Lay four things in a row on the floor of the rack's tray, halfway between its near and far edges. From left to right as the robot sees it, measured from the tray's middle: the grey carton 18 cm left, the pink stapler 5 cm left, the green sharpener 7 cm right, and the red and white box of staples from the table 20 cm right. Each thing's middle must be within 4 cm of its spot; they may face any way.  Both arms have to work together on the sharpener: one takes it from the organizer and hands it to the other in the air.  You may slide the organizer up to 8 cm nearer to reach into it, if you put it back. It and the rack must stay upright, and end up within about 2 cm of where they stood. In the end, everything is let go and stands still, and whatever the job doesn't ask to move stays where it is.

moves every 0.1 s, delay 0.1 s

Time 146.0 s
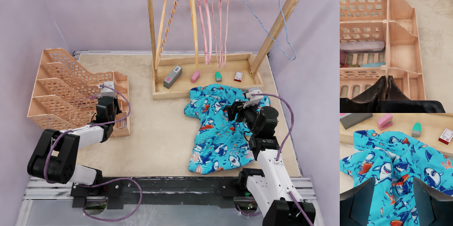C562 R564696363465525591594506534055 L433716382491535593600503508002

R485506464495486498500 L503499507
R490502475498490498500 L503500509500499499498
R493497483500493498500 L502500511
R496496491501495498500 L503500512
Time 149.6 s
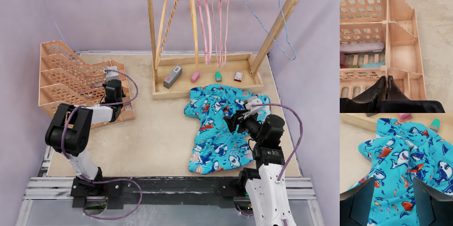C562 R560695352454526585588505547055 L432716402477533591597505523002

L506501514498503497498
L506502514498503497498
L506502514498503497498
L506502514499503497498
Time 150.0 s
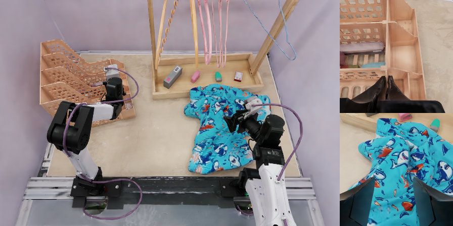C562 R560695352454526585588505547055 L432716404476533591597505524002

L506502514499503497498
L506501513499503497498
L506501512498503497498
L506501510498504497498
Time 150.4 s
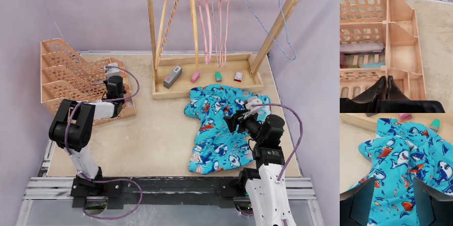C562 R560695352454526585588505547055 L432716406475533591597505525002

L506502508498504497498
L506501507498504497530
L506502507498504497530
L506501507498504497526
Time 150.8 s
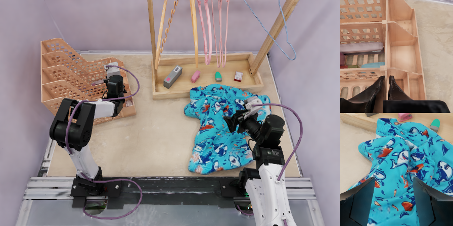C562 R560695352454526585588505547055 L433717407476534591597505524018

L504498505499503498500
L502496503
L501497501
L500498500
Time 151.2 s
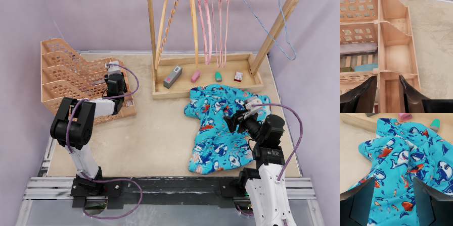C562 R560695352454526585588505547055 L434717408480536591598503521031

L498497496497499500500
L496497492493499501500
L495485490490498501500
L495471489489498500500
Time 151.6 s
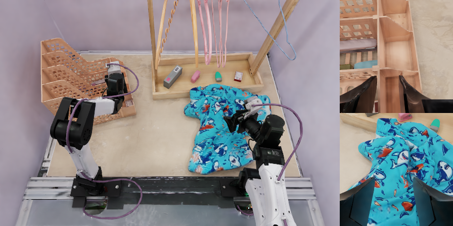C562 R560695352454526585588505547055 L434719407479541589598504521031

L497455488491499499500
L500448486491501498500
L504458476491505498500
L508469468490508498500
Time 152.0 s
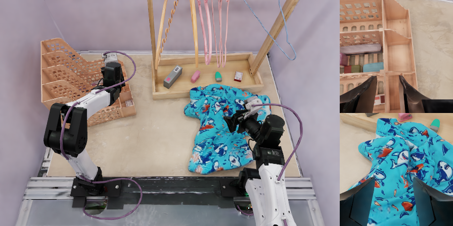C562 R560695352454526585588505547055 L434705407480546586598504521031

L509481465490508499500
L510485469492508499500
L508486478496506500500
L506486485499504500500
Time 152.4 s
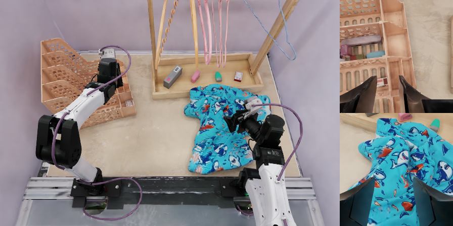C562 R560695352454526585588505547055 L435697399486553584599503515031

L505488491
L504491495
L504492497
L504492498
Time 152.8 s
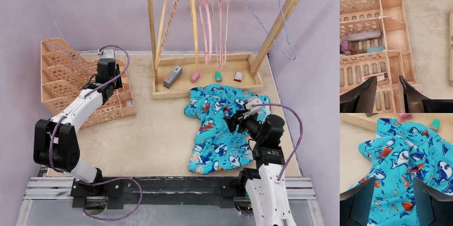C562 R560695352454526585588505547055 L435696397488555583599503513031

L504491498
L504491498
L504491498
L502493499
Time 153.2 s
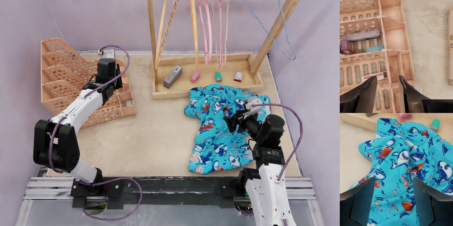C562 R560695352454526585588505547055 L436695396488554583599502512031

L500497500
hold
hold
hold
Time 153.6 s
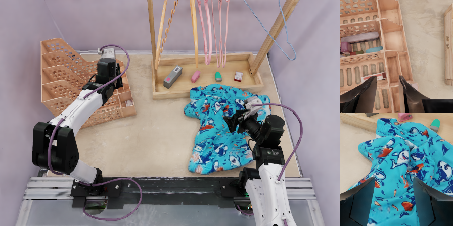C562 R560695352454526585588505547055 L437694396489553584599502512031

hold
hold
hold
hold
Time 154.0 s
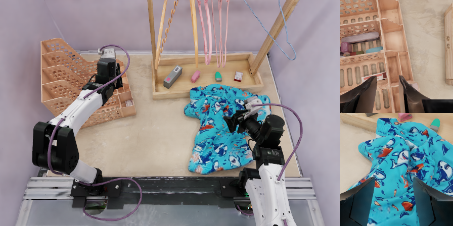C562 R560695352454526585588505547055 L437694396489553584599503511031

hold
hold
hold
hold
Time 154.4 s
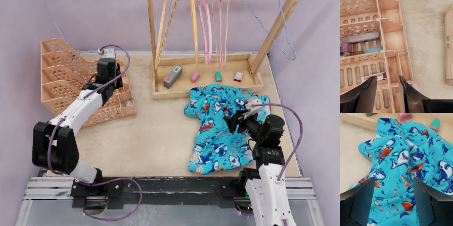C562 R560695352454526585588505547055 L437694396489553584599503511031

hold
hold
hold
hold
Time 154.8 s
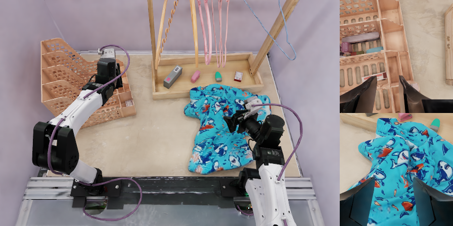C562 R560695352454526585588505547055 L437694396489553584599503511031

hold
hold
hold
hold
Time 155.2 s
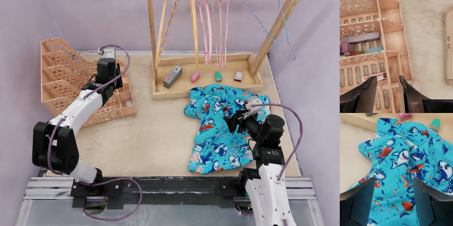C562 R560695352454526585588505547055 L437694396489553584599503512031

done
